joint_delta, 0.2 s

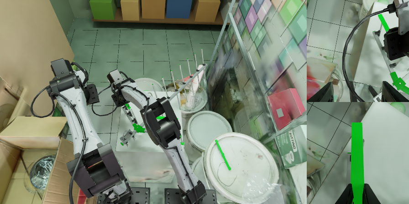R joints 37 136 112 -42 6 2, 453 184 1018, 37 16 -91, 54 -84 8, 12. L joints 30 88 88 -66 12 9, 325 280 1216, 46 2 -89, 28 -95 12, 49. Camera -85 24 1839, 54 0 -84, 3 -100 1

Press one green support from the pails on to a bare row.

R503470463518515514488 L500500500500500500501
